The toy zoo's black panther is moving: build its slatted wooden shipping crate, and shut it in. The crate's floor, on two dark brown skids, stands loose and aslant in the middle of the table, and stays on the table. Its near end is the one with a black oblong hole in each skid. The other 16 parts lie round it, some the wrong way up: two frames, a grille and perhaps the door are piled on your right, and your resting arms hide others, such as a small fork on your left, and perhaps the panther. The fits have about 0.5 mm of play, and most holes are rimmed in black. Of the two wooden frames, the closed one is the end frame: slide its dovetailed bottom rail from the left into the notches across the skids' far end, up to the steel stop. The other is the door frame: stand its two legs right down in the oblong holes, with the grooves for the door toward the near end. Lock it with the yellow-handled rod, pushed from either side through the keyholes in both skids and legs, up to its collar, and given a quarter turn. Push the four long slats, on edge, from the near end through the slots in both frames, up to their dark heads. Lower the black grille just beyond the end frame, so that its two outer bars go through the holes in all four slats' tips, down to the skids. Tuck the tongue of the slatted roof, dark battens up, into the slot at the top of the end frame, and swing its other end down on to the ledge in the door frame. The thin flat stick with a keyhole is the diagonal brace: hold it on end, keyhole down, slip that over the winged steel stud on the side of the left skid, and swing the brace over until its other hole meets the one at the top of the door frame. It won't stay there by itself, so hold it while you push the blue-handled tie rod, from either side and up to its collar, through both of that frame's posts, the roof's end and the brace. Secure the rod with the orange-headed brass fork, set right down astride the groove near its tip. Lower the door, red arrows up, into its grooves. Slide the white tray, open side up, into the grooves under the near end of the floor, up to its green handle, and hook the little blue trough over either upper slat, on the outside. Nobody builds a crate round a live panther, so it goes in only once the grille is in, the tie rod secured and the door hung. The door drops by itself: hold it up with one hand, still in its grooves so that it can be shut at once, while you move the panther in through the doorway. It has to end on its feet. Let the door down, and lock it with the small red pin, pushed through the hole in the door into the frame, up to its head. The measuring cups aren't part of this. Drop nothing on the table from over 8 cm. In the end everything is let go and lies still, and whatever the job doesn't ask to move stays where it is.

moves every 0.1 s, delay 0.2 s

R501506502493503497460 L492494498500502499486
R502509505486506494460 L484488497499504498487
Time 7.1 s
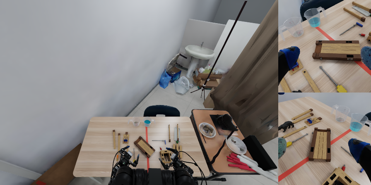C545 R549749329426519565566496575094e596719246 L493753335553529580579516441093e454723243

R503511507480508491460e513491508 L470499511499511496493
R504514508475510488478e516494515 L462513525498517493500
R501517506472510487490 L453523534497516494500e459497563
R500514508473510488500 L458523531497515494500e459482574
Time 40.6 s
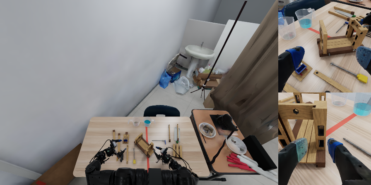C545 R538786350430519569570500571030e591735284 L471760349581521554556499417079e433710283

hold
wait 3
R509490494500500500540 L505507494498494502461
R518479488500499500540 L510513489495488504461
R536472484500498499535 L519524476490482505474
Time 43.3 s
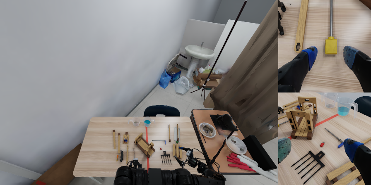C545 R580760336424522562563501577080e614703275 L492798323486566574599510510040e471736249

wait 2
L499505502
L499509504
L499510505
L499506508501501500500e515503499
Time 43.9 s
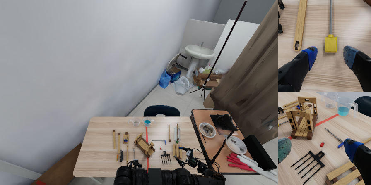C545 R580760336424522562563501577080e614703275 L492800322486567573599510509040e472737249

L499506507e517502498
L497507504
L498508503
L499506505
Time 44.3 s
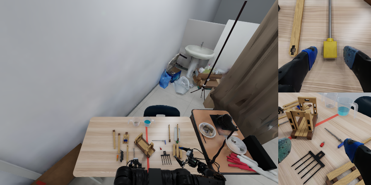C545 R580760336424522562563501577080e614703275 L491803325487567573599510508040e476738249

L499502506501499500460
L499500504501499500460
L500499503501500500475
L499499503501500500478
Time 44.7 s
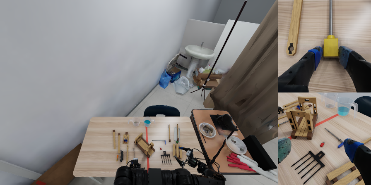C545 R580760336424522562563501577080e614703275 L491804325487567573599511508022e477738250

L499499503501500500478
L499499503500500500478
L500500502
hold
hold
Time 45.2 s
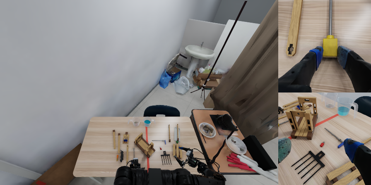C545 R580760336424522562563501577080e614703275 L491804326487567573599510508022e477738250

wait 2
L500487499500501500490
L500474498500503499490
L500477493501516498490
L500489486500526497490e465481488
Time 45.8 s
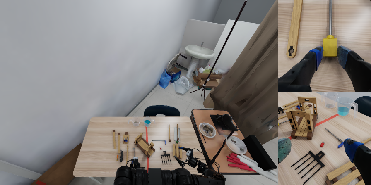C545 R580760336424522562563501577080e614703275 L492800327489567574599509507022e473737249

L497499481499530498490e462480494
L495501482500530498490
L495504483500530498490
L496507483499528498490
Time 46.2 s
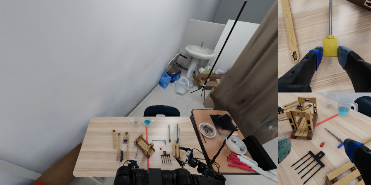C545 R580760336424522562563501577080e614703275 L492797322523566572594504467022e460731248

L498509487499525499490
L501508493500523499490
L507509502500514499490
L510511509500506500490
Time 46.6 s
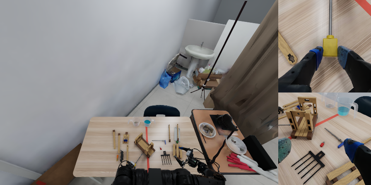C545 R580760336424522562563501577080e614703275 L492799317549565558576501435022e451728253

L510507506
L505503501
L501501498
L502500498
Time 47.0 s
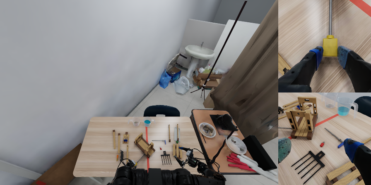C545 R580760336424522562563501577080e614703275 L494802320552565556572502431022e451730257

L502501498
L501501498
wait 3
L502500500
L504500500
L503500501
L501499502
L500499502
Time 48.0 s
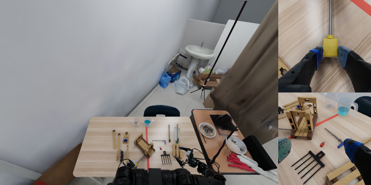C545 R580760336424522562563501577080e614703275 L495802319552565555572501431022e451730257

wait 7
L501500502
L503499503
L503499503
L503500502
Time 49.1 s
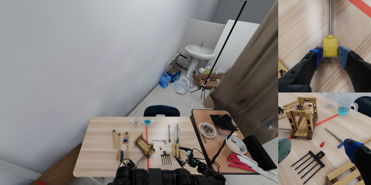C545 R580760336424522562563501577080e614703275 L496802320552565555572501431022e451731257

L502501502
L502501502
L502500502
L502500502
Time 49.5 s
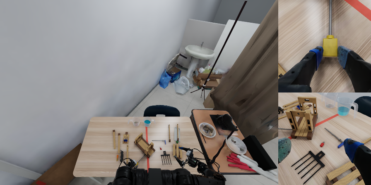C545 R580760336424522562563501577080e614703275 L497802321552565555572501431022e452731257

L502501502
L503500503
L503499503
L504498504
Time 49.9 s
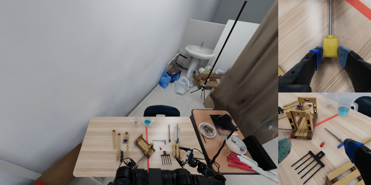C545 R580760336424522562563501577080e614703275 L497803321551566555572501431022e452732258

L503498504
L503498504
L503497503
L502497503
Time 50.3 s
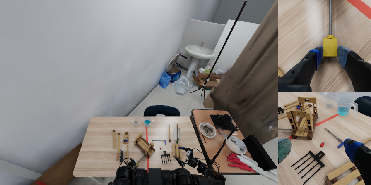C545 R580760336424522562563501577080e614703275 L497803321551567554572501430022e452732258

L502497503
L502497503
L502497503
L502497503
L502497502
L501498502
L501498502
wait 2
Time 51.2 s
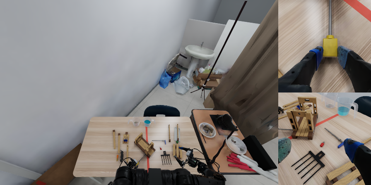C545 R580760336424522562563501577080e614703275 L498803322552566555572501430022e453732258

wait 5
L502501500
L505501501500499500490
L506501502
L505501503
L504501504
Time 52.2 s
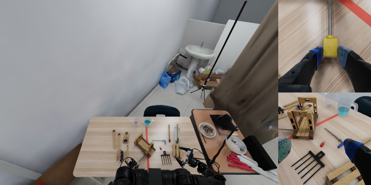C545 R580760336424522562563501577080e614703275 L500802323552565555572500431022e453733258

L504501504
L500500500
L500500500
hold
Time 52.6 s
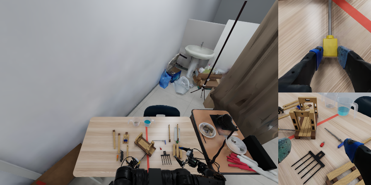C545 R580760336424522562563501577080e614703275 L501802324553565555572500431022e454734259

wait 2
L500501498500499500490
L501501497500497500490
L502501496500496500490
L502501496501496500490
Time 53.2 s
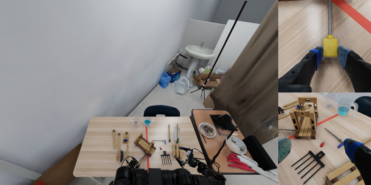C545 R580760336424522562563501577080e614703275 L502802324552565556573501432022e455734258

L502501496501497500490
L501502496500496500490
L501502498
L502502501
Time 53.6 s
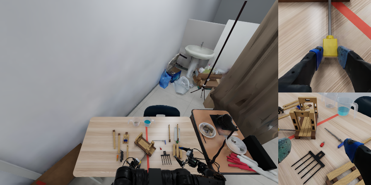C545 R580760336424522562563501577080e614703275 L503801323550563560576501435022e456734257

L502503502
L502503504
L503503505
L502502504
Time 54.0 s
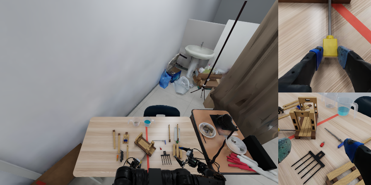C545 R580760336424522562563501577080e614703275 L505801324549563560577500437022e458735257

L503502504
L503502505
L503502505
L502503504
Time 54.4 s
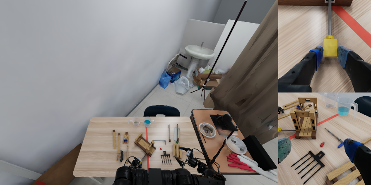C545 R580760336424522562563501577080e614703275 L506801326549563560577500437021e459736258

L503502505
L502502505
L502502505
L503502506
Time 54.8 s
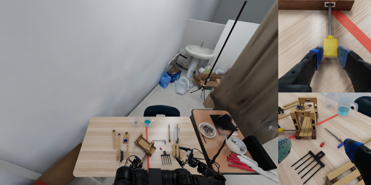C545 R580760336424522562563501577080e614703275 L508802328549563560577500437021e460737259

L503502505
L502502505
L503502506
L500500500
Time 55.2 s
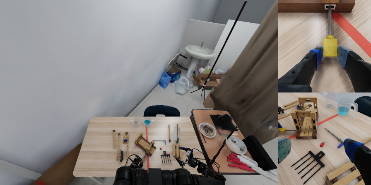C545 R580760336424522562563501577080e614703275 L509802330549564560577500437021e461738260

L500500500
hold
hold
hold
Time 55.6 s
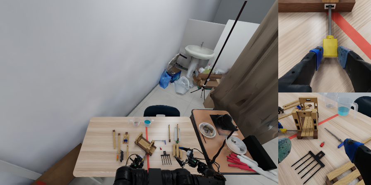C545 R580760336424522562563501577080e614703275 L510802330549564560578500437021e462739261

L500500499500499500490
L500500498501498500490
L502500499
L503500501500498500490
L504500503
L505500505
L504500505
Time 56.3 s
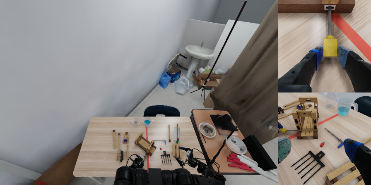C545 R580760336424522562563501577080e614703275 L511802331547563562579501439022e463739261

L504501505
L504501506
L503501505
L503501504
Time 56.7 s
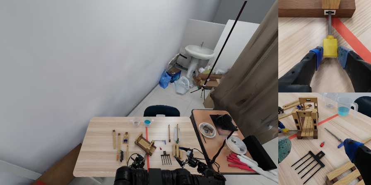C545 R580760336424522562563501577080e614703275 L512802333547563562579501439022e464740262

L504501505
L504501505
L504501505
L504501505
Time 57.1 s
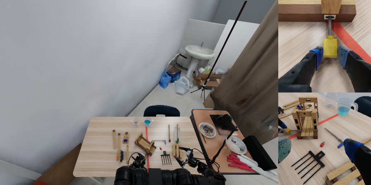C545 R580760336424522562563501577080e614703275 L514802335547563562579501439022e466741263

L503501505
L503501505
L504501506
L504500506
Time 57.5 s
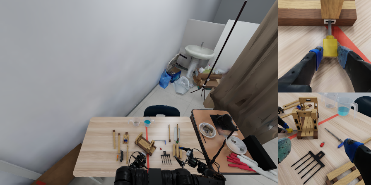C545 R580760336424522562563501577080e614703275 L515802336547563562579501439022e467742265

L500500500
L500500500
hold
hold
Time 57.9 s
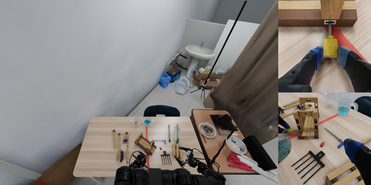C545 R580760336424522562563501577080e614703275 L516802337547564561579501439021e468742265

L500500500500499500490
L501499500501499500490
L503499503
L504499505
L504499505
L504499506
L505499507
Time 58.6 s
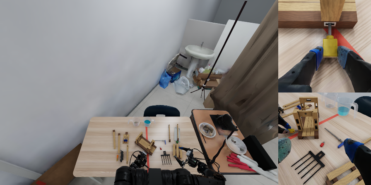C545 R580760336424522562563501577080e614703275 L517802338546563562580501440021e469743266

L505499506
L505499506
L505499507
L504499506
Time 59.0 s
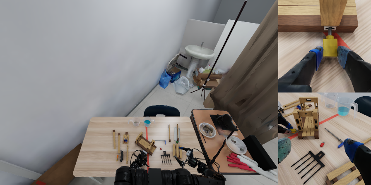C545 R580760336424522562563501577080e614703275 L518802340546563562580501440022e470743267

L504499507
L505499508
L505499506
L503499504
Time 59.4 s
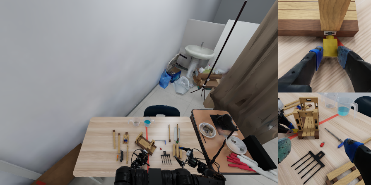C545 R580760336424522562563501577080e614703275 L520802342546563562580501440022e471744269

L501499502
hold
L501499502
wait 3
L501499501503500504490
L500500501506499508490
L500500500508499511490
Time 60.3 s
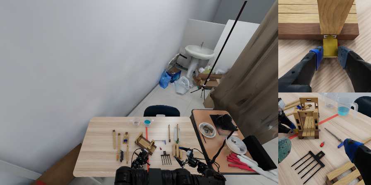C545 R580760336424522562563501577080e614703275 L520802343545563563580504440021e472744270

L500500498509500512490
L500500498510500513490
L500501497510500513490
L500501498509499512490
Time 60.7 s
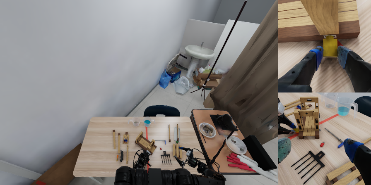C545 R580760336424522562563501577080e614703275 L520802343534562571577525441021e474744269

L500501498508499510490
L500501497504499505490
L499501497
L499501498
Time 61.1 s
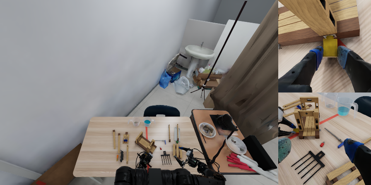C545 R580760336424522562563501577080e614703275 L520802343526558578573541445021e476745269

L499501497
L499501498
L499501497
L499501498
L499501498
hold
L499500499500500501515
L500500500500500501515
L500501499500500500512
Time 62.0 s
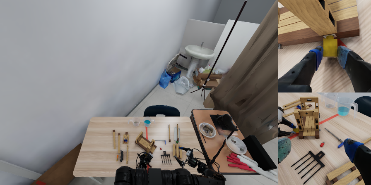C545 R580760336424522562563501577080e614703275 L520802343525557578573542446023e476745269

L499506496
L499505497
L499504498
L499502499
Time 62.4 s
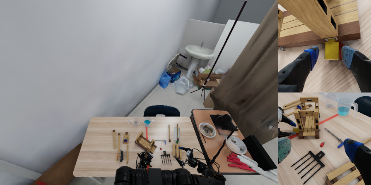C545 R580760336424522562563501577080e614703275 L520801344525555579573542447035e476745269

L500499500497500497500
L501497501495500494500
L501494503496500493500
L498495503496499494500
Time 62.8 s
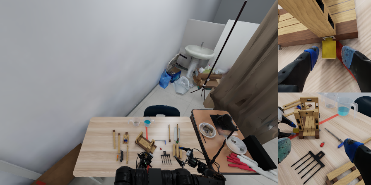C545 R580760336424522562563501577080e614703275 L522800343529558577575536445035e476745269

L498496503495499493500
L497496503495499493500
L495497504495499494500
L495497505496500493500
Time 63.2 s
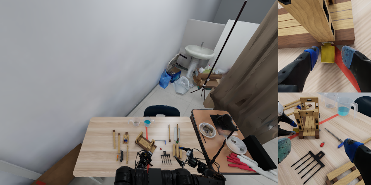C545 R580760336424522562563501577080e614703275 L522799344534560572578524443035e475744269

L494498505496500493500
L492497506496500494500
L493496507496500493500
L493496507496499493500
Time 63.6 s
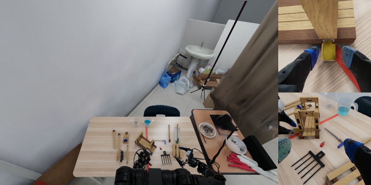C545 R580760336424522562563501577080e614703275 L521799344541562567580511441035e473744269

L493499506497499495500
L494500506497500496500
L495504504
L496507504
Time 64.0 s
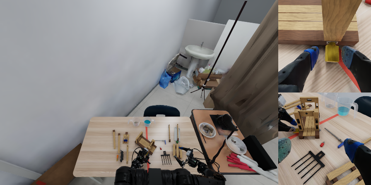C545 R580760336424522562563501577080e614703275 L520799345546562563581500441035e472744270

L498507502
L499506502
L499506502
L499507502
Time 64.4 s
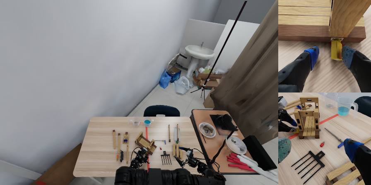C545 R580760336424522562563501577080e614703275 L519802346546563563581500441035e472744271

L500504502
L500501502
L500499502
L501498502
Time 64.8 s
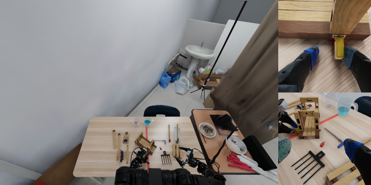C545 R580760336424522562563501577080e614703275 L518804346545563563581500442035e472744272

L501498502
L500499502
hold
hold
L503495499
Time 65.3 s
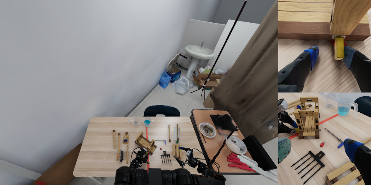C545 R580760336424522562563501577080e614703275 L518804346546563563581500441035e472744272

L506491498501499499500
L502482493
L496477487
L490476485
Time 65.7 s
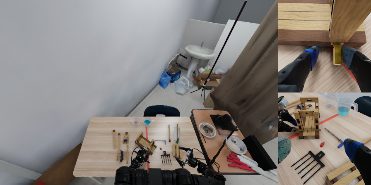C545 R580760336424522562563501577080e614703275 L521799346547561564581500441035e471744270

L486479484
L491490488
L495498494
L497501498
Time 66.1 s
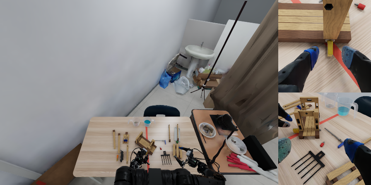C545 R580760336424522562563501577080e614703275 L518791341547560564580500440035e467742265

L497502498
L497502498
L497502498
L498502498
L498501499
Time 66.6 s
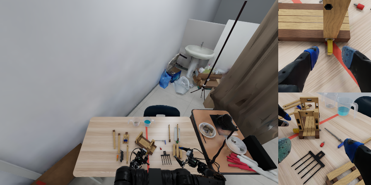C545 R580760336424522562563501577080e614703275 L518791341547561564581500441035e467742264

hold
hold
hold
hold
